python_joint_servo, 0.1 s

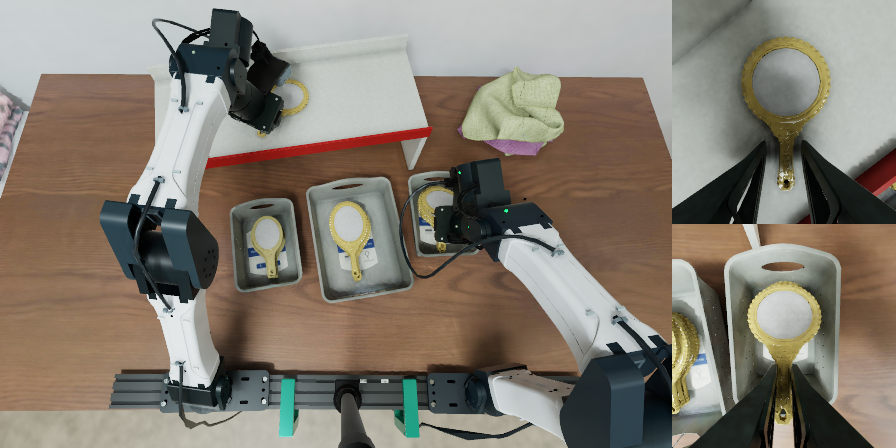R joints 10 85 53 -37 3 8, 319 -203 92, 36 0 -93, 1 -100 0, 17. L joints -8 126 124 -66 10 19, 506 162 175, 35 -21 -91, -47 -88 2, 38. Camera 65 34 792, 34 -1 -94, 1 -100 1
right.servo_j([0.176, 1.479, 0.917, -0.641, 0.050, 0.148])
right.gripper.move(0.017)
left.servo_j([-0.143, 2.201, 2.161, -1.145, 0.167, 0.326])
left.gripper.move(0.038)

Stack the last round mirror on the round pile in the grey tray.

right.servo_j([0.177, 1.530, 0.865, -0.569, 0.054, 0.150])
right.gripper.move(0.015)
left.servo_j([-0.143, 2.203, 2.155, -1.148, 0.173, 0.323])
left.gripper.move(0.037)
